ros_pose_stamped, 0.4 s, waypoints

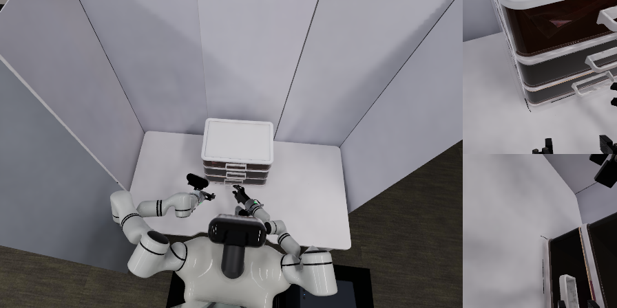R 396 13 100, 66 54 -53, 62 2 79, 31. L 334 154 188, 48 -14 -86, -27 -96 0, 62. Camera -93 18 1453, 46 2 -89, 10 -99 2
right_pose: {position: {x: 0.3959, y: 0.0126, z: 0.0996}, orientation: {x: 0.520, y: 0.703, z: 0.470, w: 0.122}}
right_gripper: {position: 0.0311}
left_pose: {position: {x: 0.3342, y: 0.1535, z: 0.1883}, orientation: {x: 0.956, y: -0.132, z: 0.258, w: 0.036}}
left_gripper: {position: 0.0620}

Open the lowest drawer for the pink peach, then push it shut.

finished: true
